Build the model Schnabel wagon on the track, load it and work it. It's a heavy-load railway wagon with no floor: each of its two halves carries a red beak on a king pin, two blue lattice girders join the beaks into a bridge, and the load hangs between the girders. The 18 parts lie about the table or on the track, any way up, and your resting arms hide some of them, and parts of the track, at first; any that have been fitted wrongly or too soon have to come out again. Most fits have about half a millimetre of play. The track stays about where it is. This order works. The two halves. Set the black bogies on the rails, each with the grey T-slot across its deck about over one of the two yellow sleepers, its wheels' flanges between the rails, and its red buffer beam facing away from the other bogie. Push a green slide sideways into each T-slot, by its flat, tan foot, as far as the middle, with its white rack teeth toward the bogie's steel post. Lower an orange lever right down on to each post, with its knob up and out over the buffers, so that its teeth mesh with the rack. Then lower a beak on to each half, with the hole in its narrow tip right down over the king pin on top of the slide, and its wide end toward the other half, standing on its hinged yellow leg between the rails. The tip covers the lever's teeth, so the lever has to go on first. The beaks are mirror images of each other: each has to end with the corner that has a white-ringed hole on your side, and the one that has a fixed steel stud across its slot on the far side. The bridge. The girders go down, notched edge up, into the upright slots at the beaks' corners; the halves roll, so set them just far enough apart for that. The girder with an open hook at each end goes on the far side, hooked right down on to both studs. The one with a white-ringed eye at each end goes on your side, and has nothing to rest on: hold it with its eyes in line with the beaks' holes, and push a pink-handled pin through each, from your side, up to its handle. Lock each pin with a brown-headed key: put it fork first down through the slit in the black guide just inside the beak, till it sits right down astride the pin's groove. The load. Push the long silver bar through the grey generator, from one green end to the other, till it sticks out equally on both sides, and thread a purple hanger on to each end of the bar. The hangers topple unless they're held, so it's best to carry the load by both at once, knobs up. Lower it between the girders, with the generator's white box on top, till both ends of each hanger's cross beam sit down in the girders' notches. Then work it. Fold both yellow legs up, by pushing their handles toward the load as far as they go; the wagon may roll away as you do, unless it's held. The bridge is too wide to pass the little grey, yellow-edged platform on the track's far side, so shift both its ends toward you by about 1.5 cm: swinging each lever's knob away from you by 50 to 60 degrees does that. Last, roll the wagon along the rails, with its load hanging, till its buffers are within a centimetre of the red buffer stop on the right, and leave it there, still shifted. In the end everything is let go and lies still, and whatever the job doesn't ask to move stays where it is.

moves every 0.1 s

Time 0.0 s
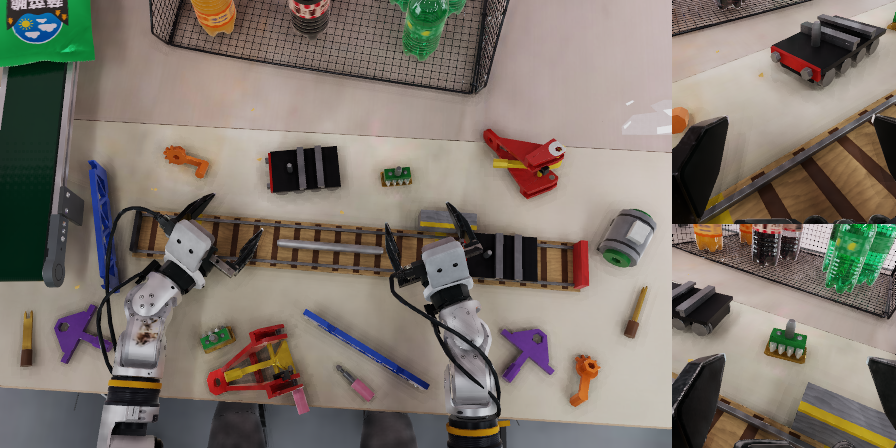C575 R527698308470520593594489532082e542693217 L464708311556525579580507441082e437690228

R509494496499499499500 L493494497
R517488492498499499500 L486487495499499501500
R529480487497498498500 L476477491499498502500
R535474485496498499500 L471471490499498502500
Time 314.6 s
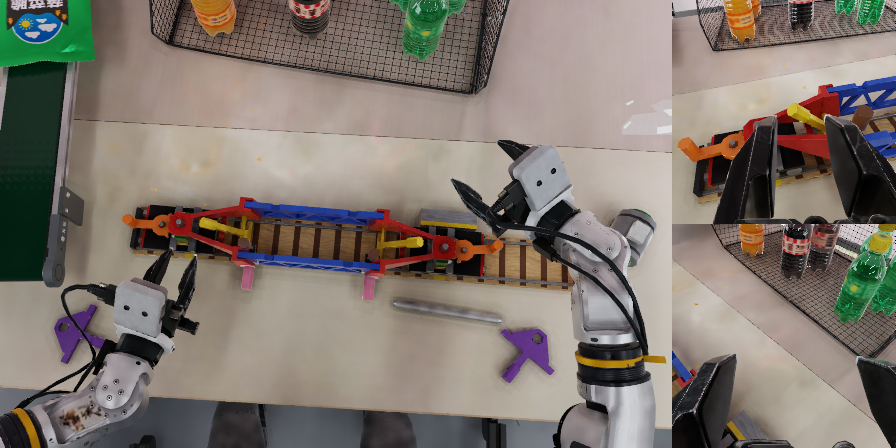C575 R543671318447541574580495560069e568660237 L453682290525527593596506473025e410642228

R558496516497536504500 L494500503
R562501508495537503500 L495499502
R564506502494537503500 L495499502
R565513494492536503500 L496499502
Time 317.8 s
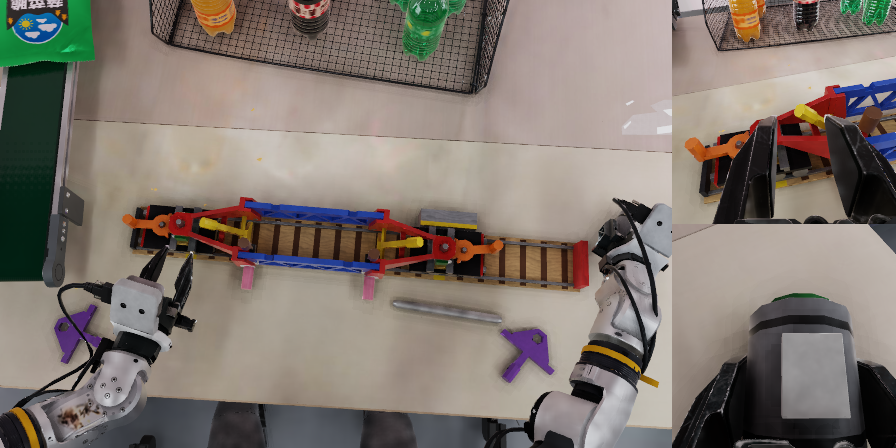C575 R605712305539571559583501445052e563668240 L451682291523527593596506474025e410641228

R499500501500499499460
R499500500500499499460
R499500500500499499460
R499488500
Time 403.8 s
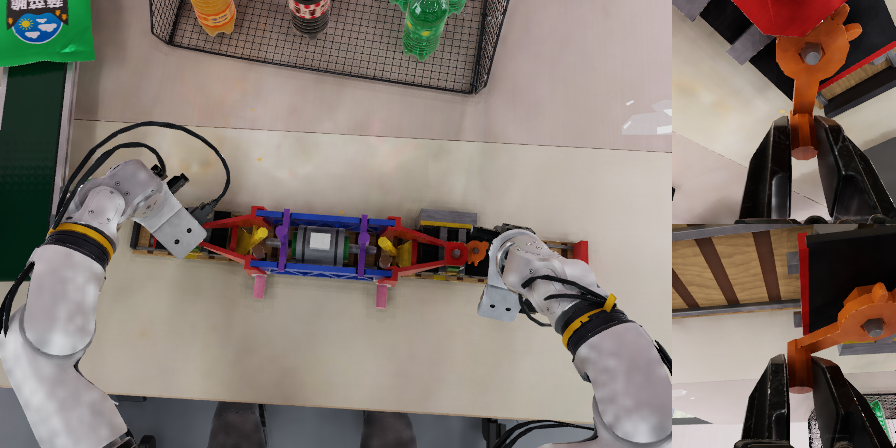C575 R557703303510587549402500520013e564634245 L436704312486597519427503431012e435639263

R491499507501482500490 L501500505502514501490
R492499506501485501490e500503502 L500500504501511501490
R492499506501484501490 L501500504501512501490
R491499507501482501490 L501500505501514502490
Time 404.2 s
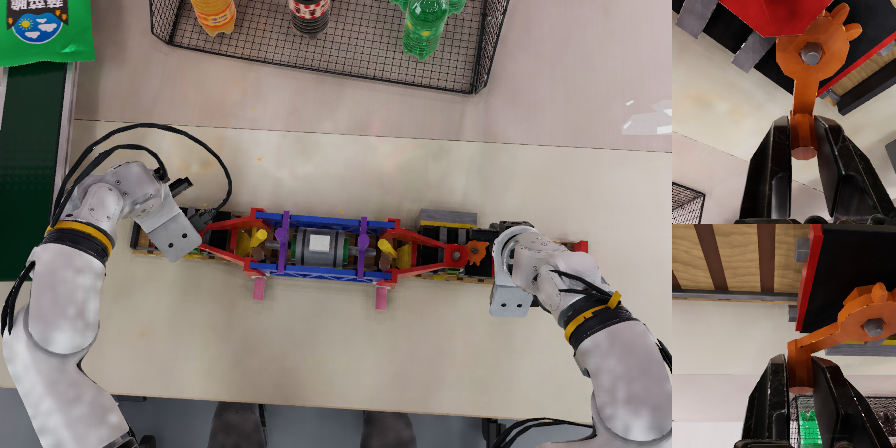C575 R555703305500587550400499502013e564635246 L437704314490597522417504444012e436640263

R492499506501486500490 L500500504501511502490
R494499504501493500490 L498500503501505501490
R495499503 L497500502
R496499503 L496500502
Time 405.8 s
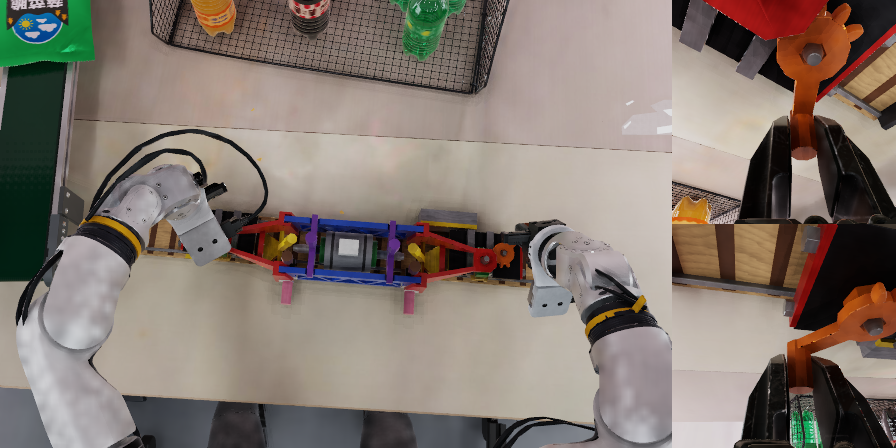C575 R564703305494587550400498492012e565635245 L448704313489597523413502451012e439638265

R533500498 L530500501
R531500498 L527500501
R525500499 L521500502
R520500499 L517500502
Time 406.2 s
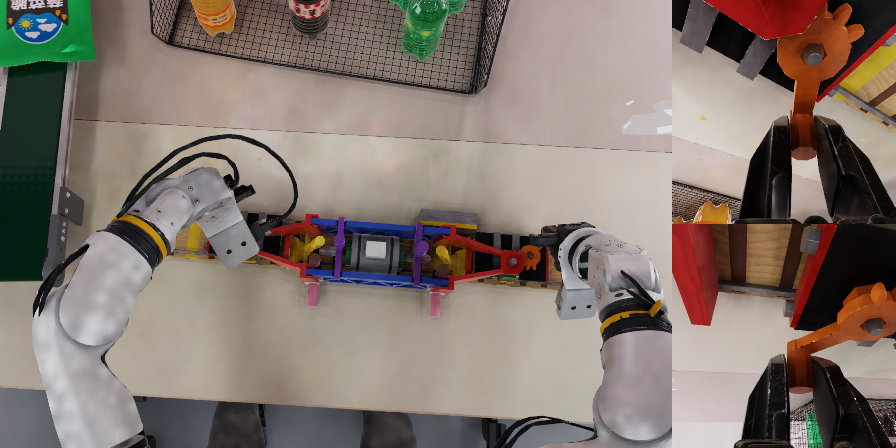C575 R574703304494587550400498492013e565637245 L458704313489597523413502451012e443638266

R517500499 L514500502
R516500499 L512500502
R515500499 L512500502
R512500500 L508500503
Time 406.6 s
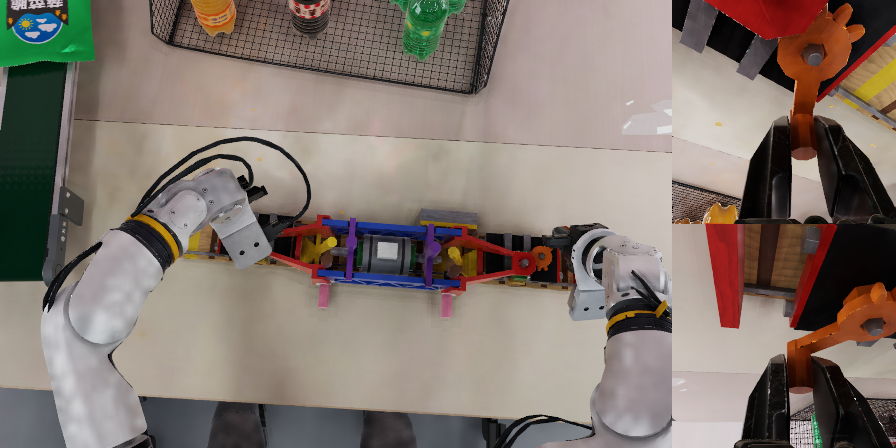C575 R577703304494587550400498492013e565638245 L461704312489597523413502451012e445638267

R511500500 L507500503
R512500500 L508500503
R513500499 L510500503
R512500499 L508499503
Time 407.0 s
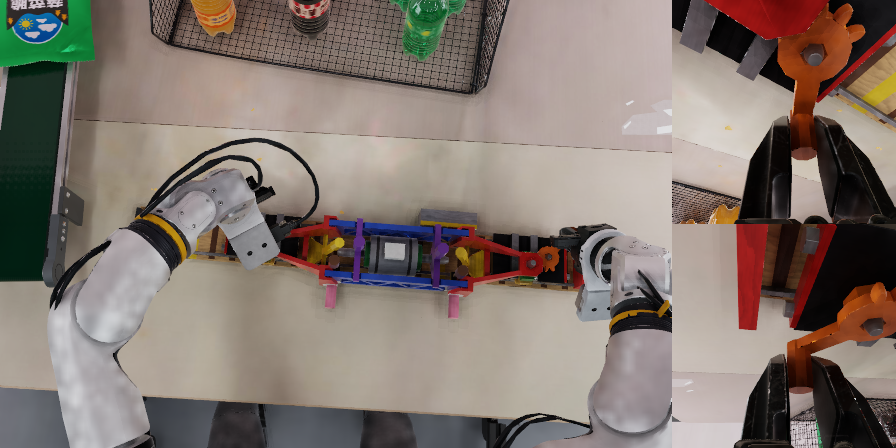C575 R580703303494587550400498492013e565638246 L464704312489597522413502451012e446638267

R508500500 L505499503
R506500500 L502500503
R505500500 L502500503
R505500500 L502499503
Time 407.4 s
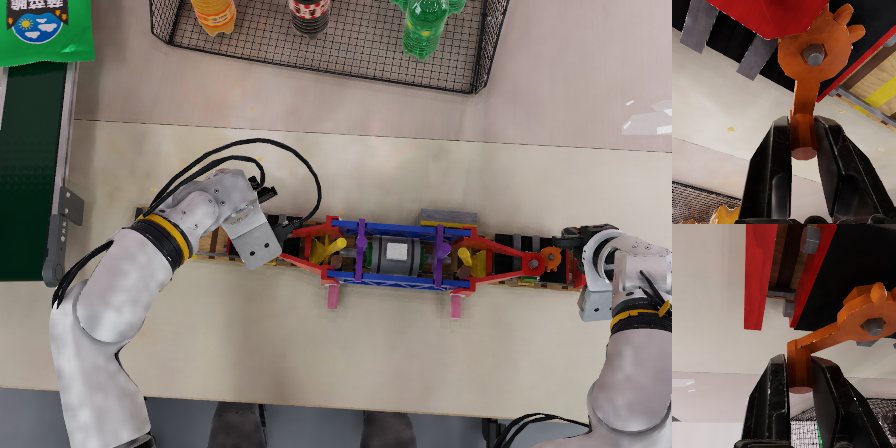C575 R580703303494587550400498492013e565638246 L464704312489597522413502451012e447638267

R505500500 L502499503
R505500500 L502500503
R505500500 L502500503
R505500500 L502499503
R504500500 L501499503
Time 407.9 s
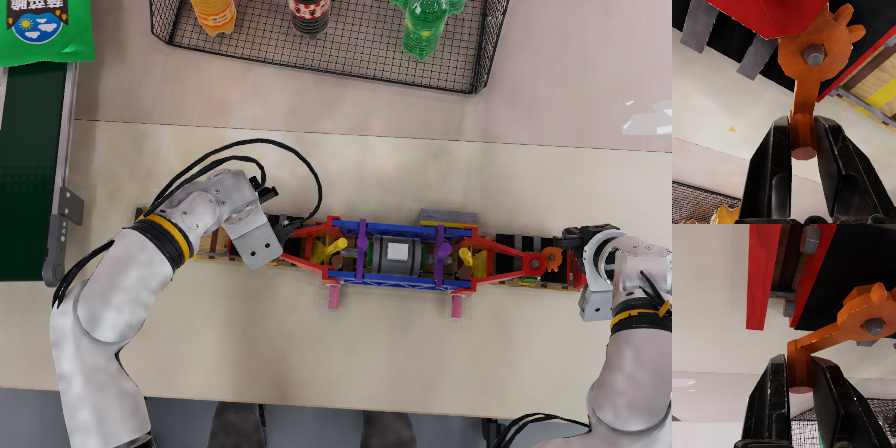C575 R580703303494587550400498492013e565639246 L464704312489597522413502451012e447638267

R504500500 L501499503
R504500500 L501500503
R504500500 L501500503
R505500500 L502500503
R506500500 L504500503
R508500499 L505500503
R508500499 L505500503
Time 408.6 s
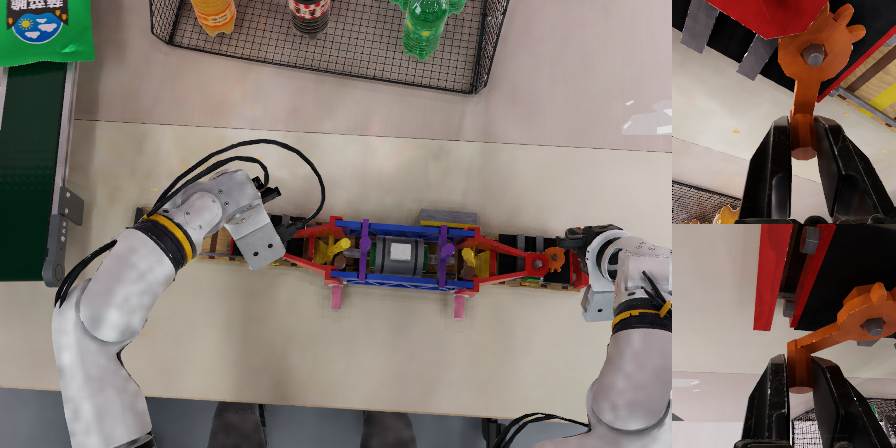C575 R581703303495587550400498493013e565639246 L466704312490597523413502451012e447638267

R505500500 L503500503
R504500500 L501500503
R503500500 L500500503
R503500500 L500500503
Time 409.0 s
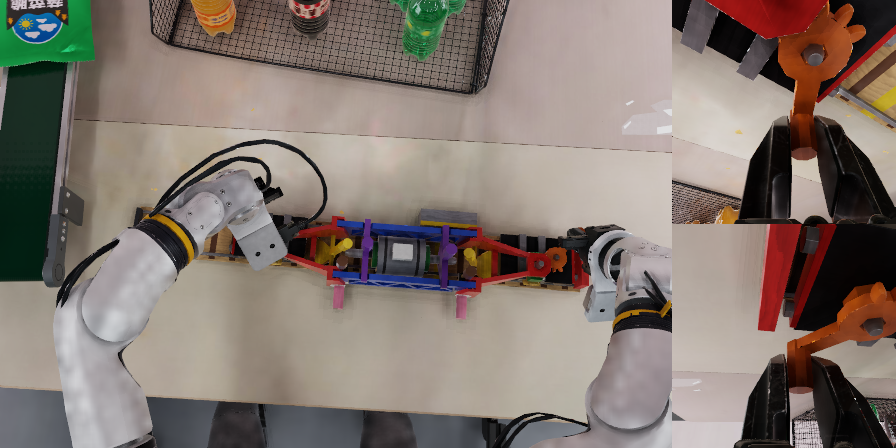C575 R582703303495587550400498493013e565639246 L466704312490597523413502451012e448638267

R503500500 L500500503
R502500500 L500500503
R502500500 L499500503
R502500500 L499500503
R502500500500500499517 L500500503502498499517
R502500500500500499517 L499500503502498499517
R502500499500500500514 L498500502501498500513
R500502496 L498500499
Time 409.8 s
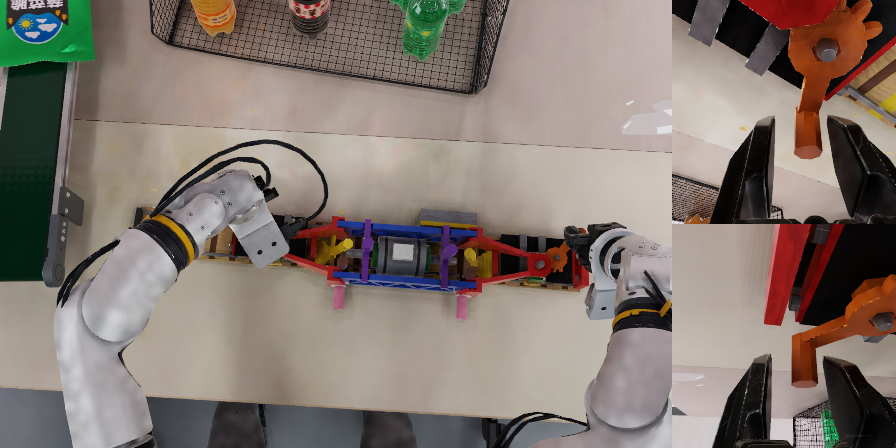C575 R583702304496586551400500493028e565639246 L467705313491597525414505450028e448639267

R500502497 L498500499
R500502497 L498499500
R500502497
R501490493 L501487497
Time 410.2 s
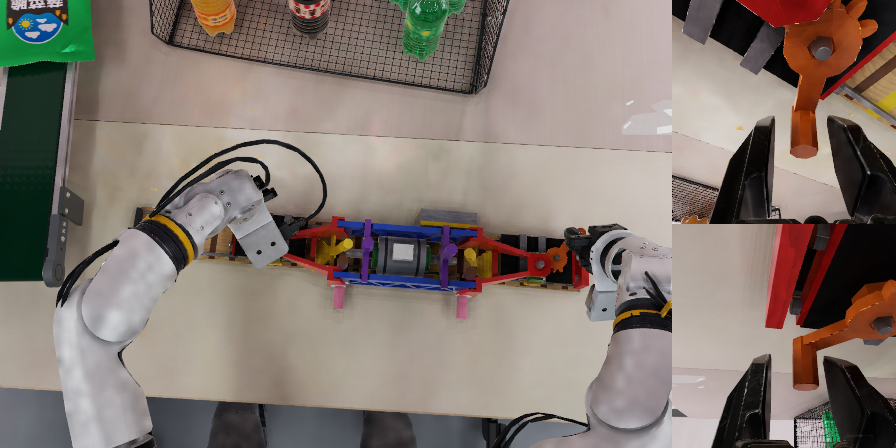C575 R583703304496586551400500493029e565639246 L466705313491597524414504449028e447639267

R501479487 L503475494
R499471485 L505467492
R498472483 L506467491
R496484489 L505479493
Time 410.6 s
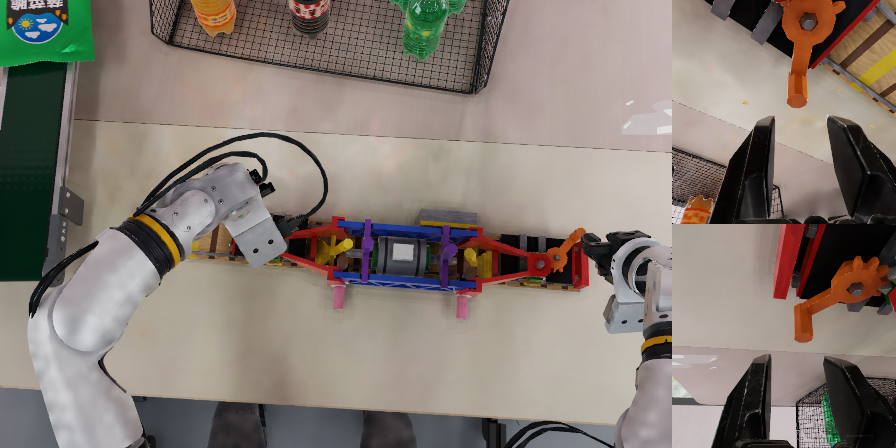C575 R584692298496585552400499494029e567632239 L467693311490596525414504449028e445632265

R496496494497498499500 L504491496
R496502499 L502499498
R496500502 L502499500
R496499503 L502499500
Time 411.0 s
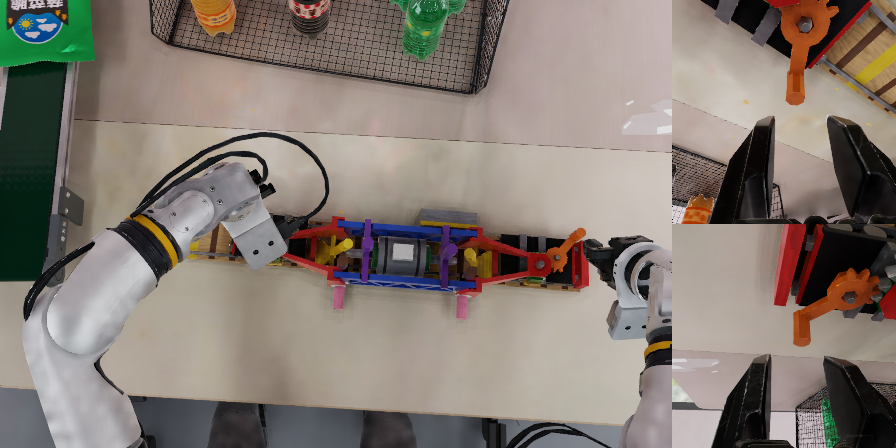C575 R584692297496587549400500494029e568632238 L467692310490596524414504449028e445631265

R496499503 L502499500
R496499503 L502499500
R497499502
R499499502
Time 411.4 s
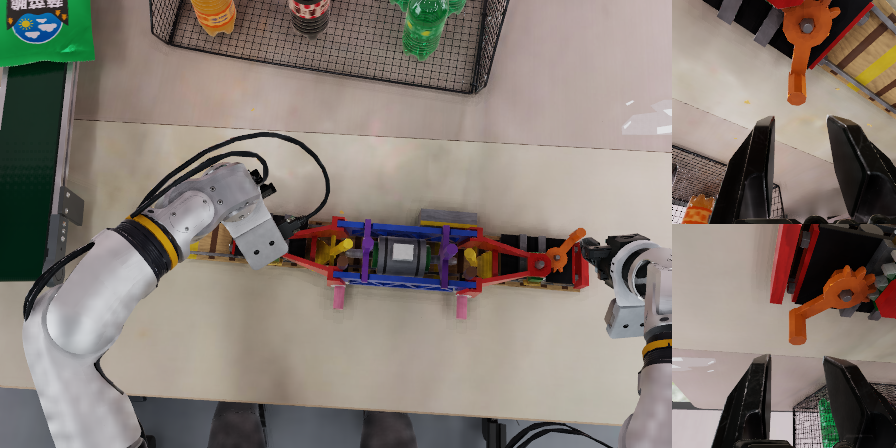C575 R583692297496587549400500493029e567632238 L467692310490597524414504449028e445631265

hold
hold
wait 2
L499509502498503501500
L498518504497505501500
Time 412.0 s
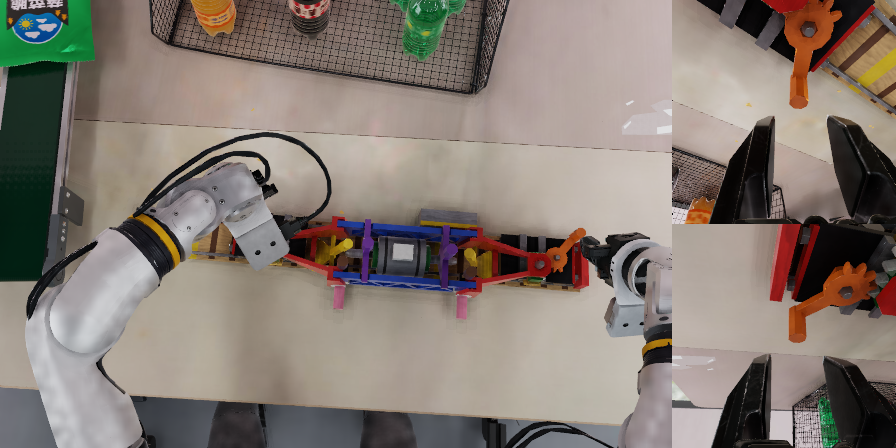C575 R583691298496587550400500493029e567632238 L468694310491597523413503451028e445631265

L496516505498504501500
L493514506499503502500
L494515505499503502500
L494516505499504502500
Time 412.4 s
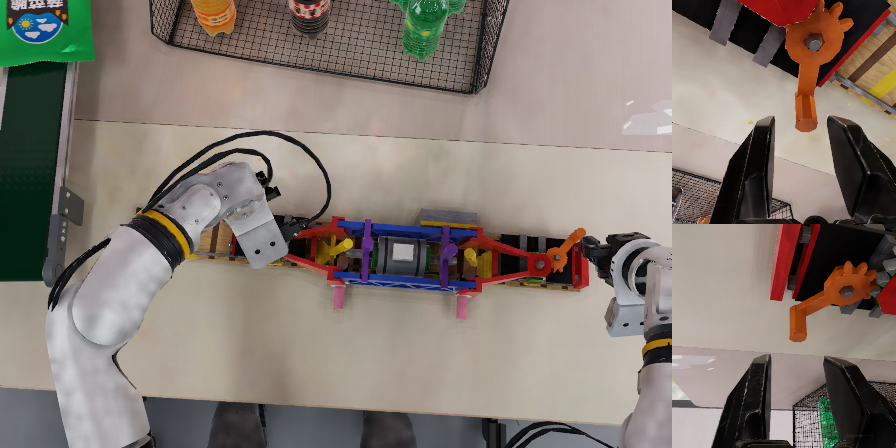C575 R583691298496587550400500493029e567632238 L468699311492597521411502455028e447636267

L493513505499503502500
L493510504
L494510503
L494508502
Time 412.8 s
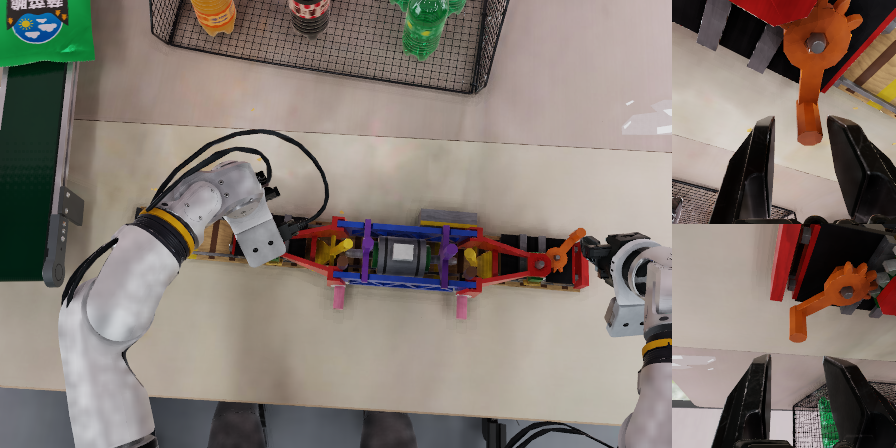C575 R583691298496587550400500493029e567632238 L467702312492598520410501457028e449638267

L494508502
L494509502
L494508502
L495505501
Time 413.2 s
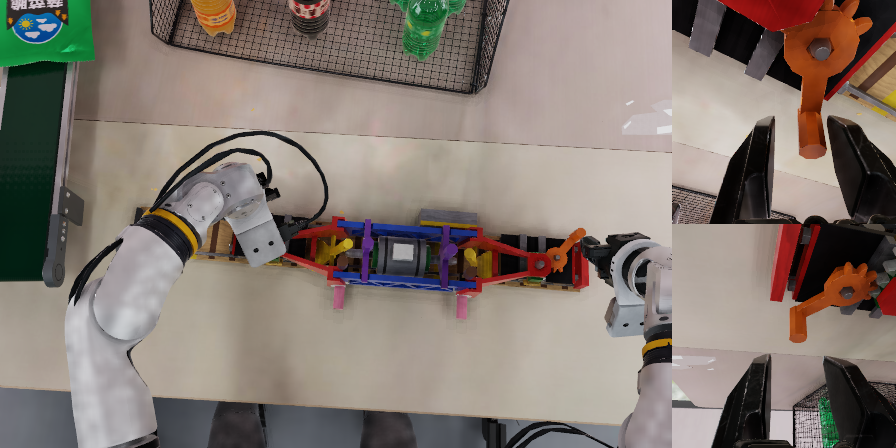C575 R583691298496587550400500493029e567632238 L467704313492598520410502457028e449640268

L495503501
L495503500500500502472
L495503500500500502472
L495502500500500501485
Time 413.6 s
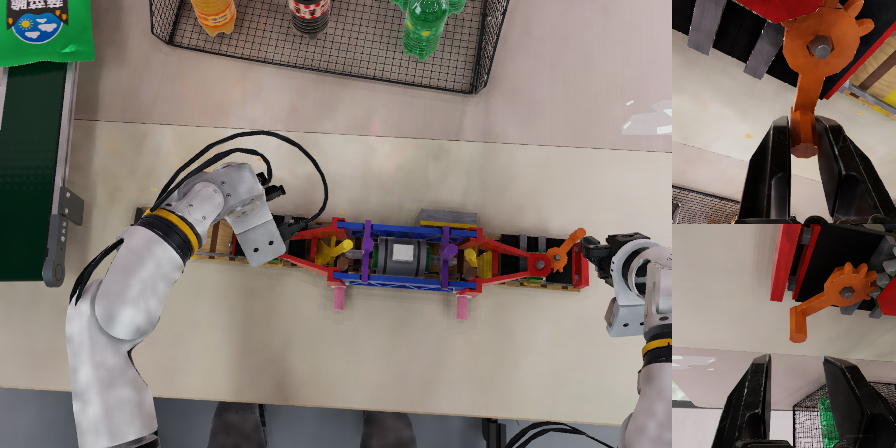C575 R583692298496587550400500493029e567632238 L467705313492598520410501457013e450640268

L495502500500500501488
L495502500500499502488
L495502500500499502488
L496502500
L496502500
L496502500
L496502500
L496502500
L496502500
L496502500
L496502500
L495502499500496501490
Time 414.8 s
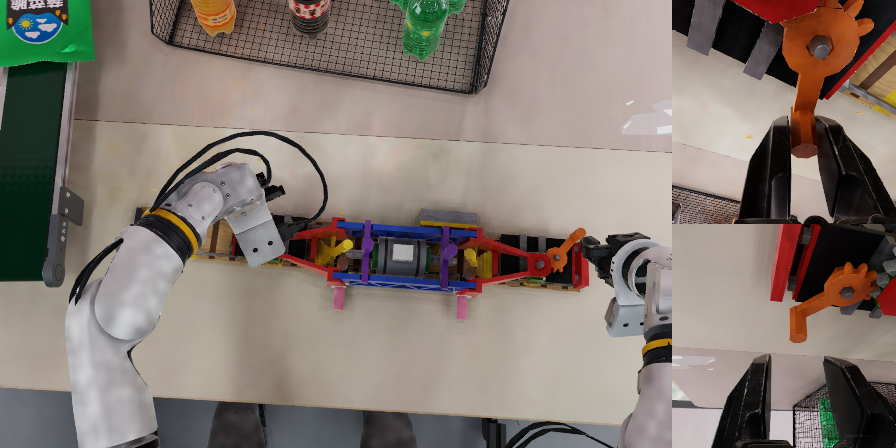C575 R583692298496587550400500493029e567632238 L467705313492598521409501458013e449640268

L493502498500492501490
L492502498500490501490
L492502497499489501490
L494502498499492501490
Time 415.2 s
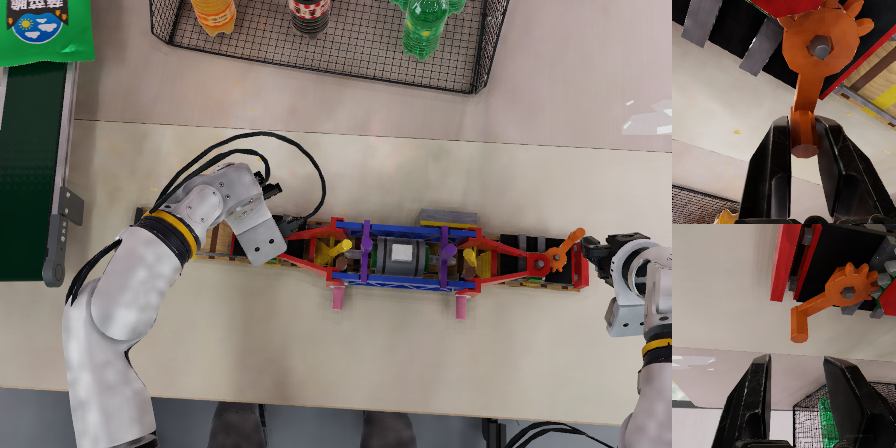C575 R583692298496587550400500493029e567632238 L465705313489597520413501450012e449640268

L496502498499495501490
L498502499
L499502499
L499502499
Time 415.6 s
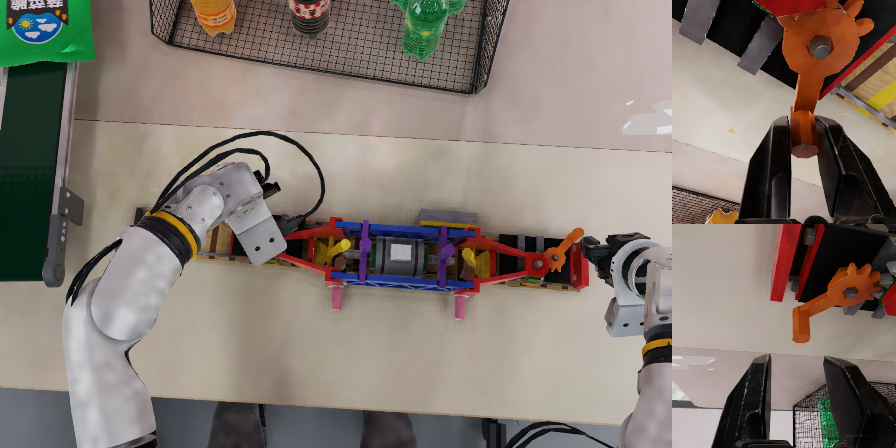C575 R583692298496587550400500493029e567632238 L465705313488597520415500448012e449640268

L499502499
L499502499
L499502499
L499502498
L498501497
L498501496
L498501496
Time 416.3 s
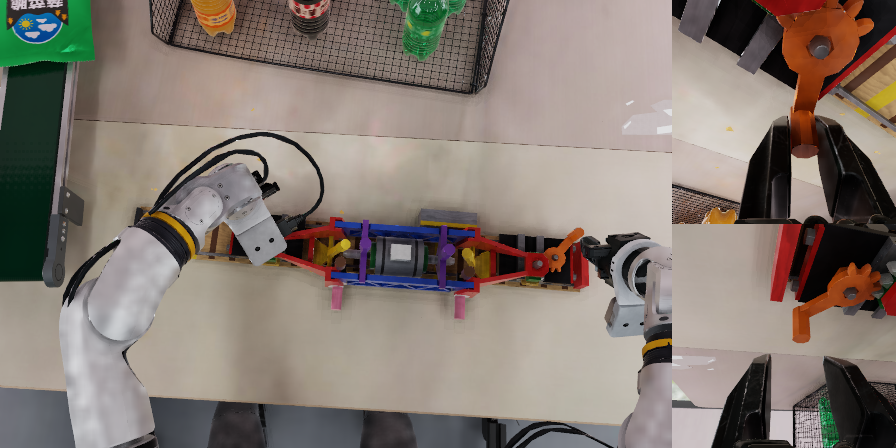C575 R583692298496587550400500493029e567632238 L465705313488597520415501447012e448639267

L498501496
L499501496
L499501497
L498501497
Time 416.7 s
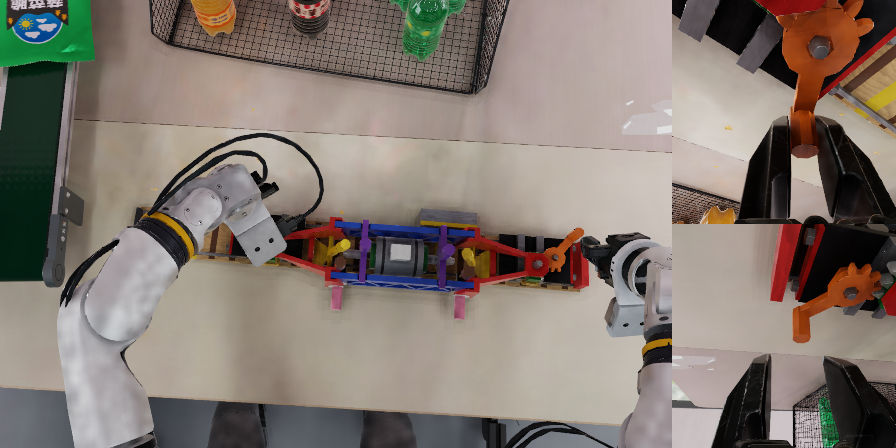C575 R583692298496587550400500493029e567632238 L465704313488597521416501446013e448639267

L498501497
L499501497
L499501497
L500501498
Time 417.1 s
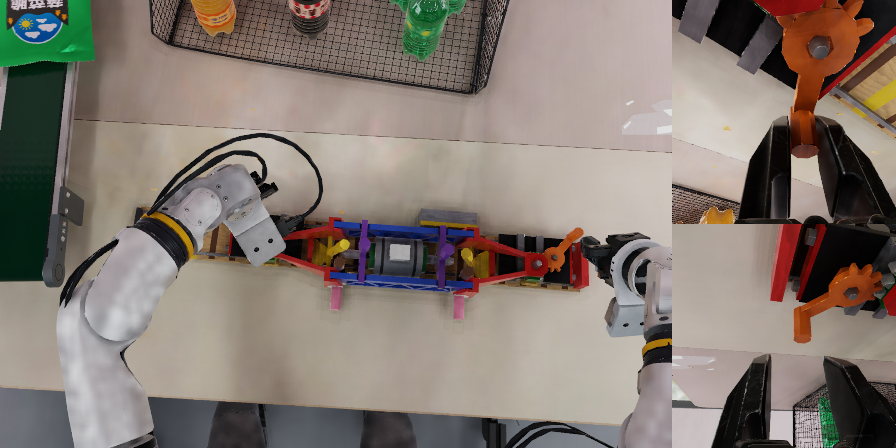C575 R583692298496587550400500493029e567632238 L464704312488597520416501446013e448639267

L500501498
hold
L500501498500498500490
L500501498500496500490
L500500499500493500490
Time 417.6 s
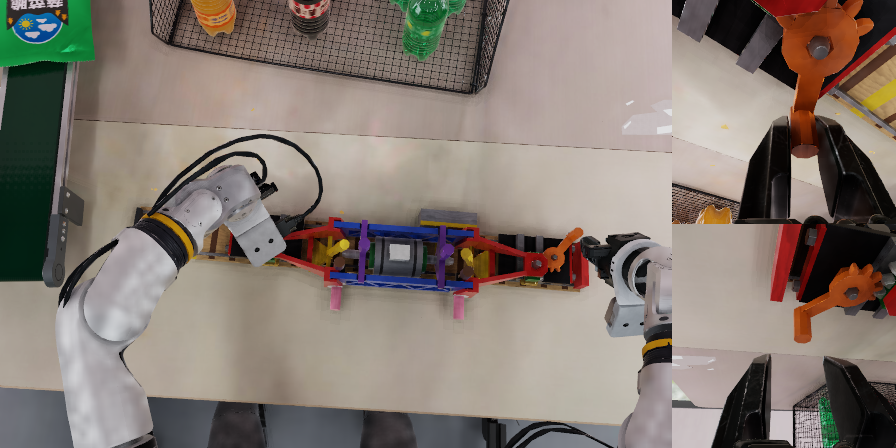C575 R583692298496587550400500493029e567632238 L464704312487597520417500444013e448639267

L501501499499492499490
L502501499499494499490
L503501499499497499490
L503501500
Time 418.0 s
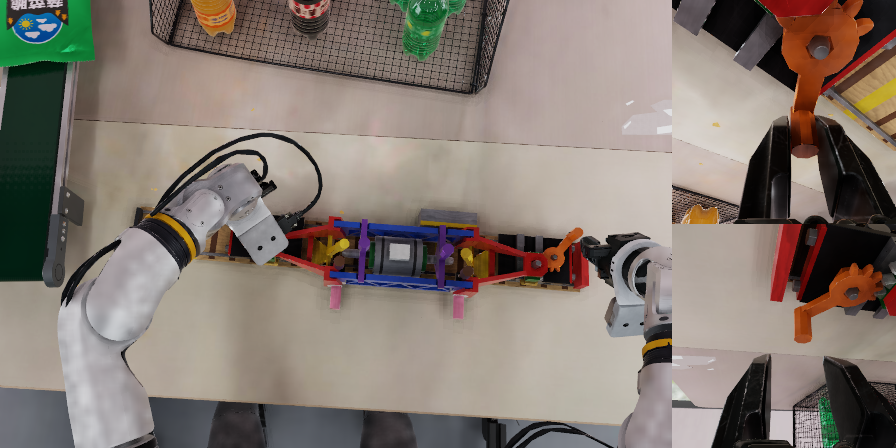C575 R583692298496587550400500493029e567632238 L463704312485597519420499440013e448639267

L504501500
L504501500
L504501500
L503501500
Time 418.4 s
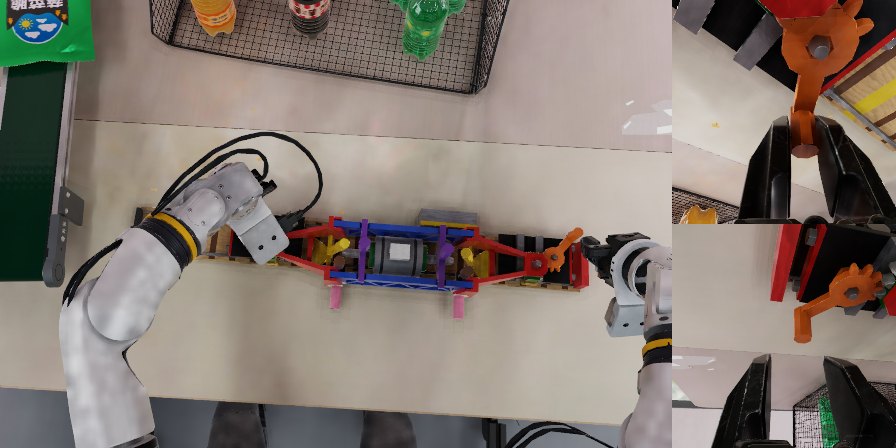C575 R583692298496587550400500493029e567632238 L464705312485597518421499439013e448639267

L503501500
L503500500
L502500500
hold
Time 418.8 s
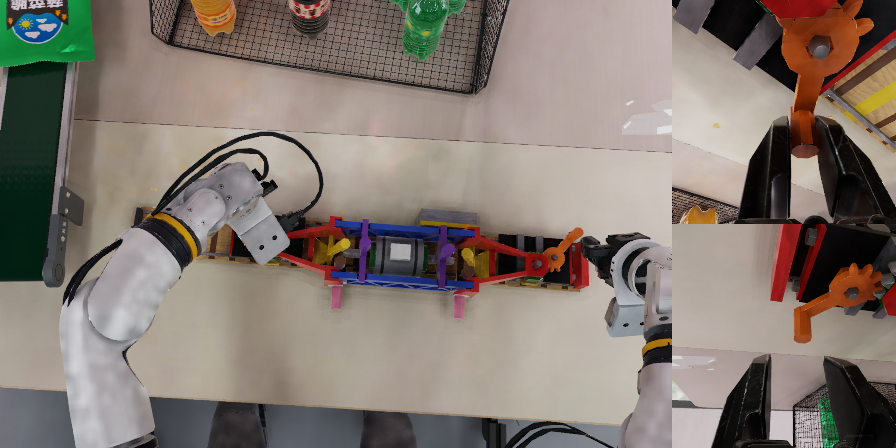C575 R583692298496587550400500493029e567632238 L464705312485597518421499439013e448639267

hold
hold
L502500500
L504500500
L503500500
